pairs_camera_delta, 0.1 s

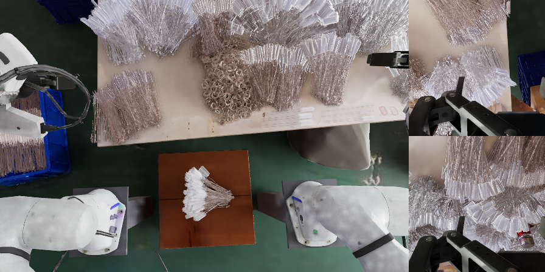R 435 -182 599, -4 -30 95, -100 1 -4, 88. L -363 -141 614, 5 -24 97, -99 -13 2, 88. Camera 950, 0 -19 -98

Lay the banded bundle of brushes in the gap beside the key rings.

L: position x=+37 y=+8 z=+14 rotation rx=-3.0 ry=+0.9 rz=+4.5
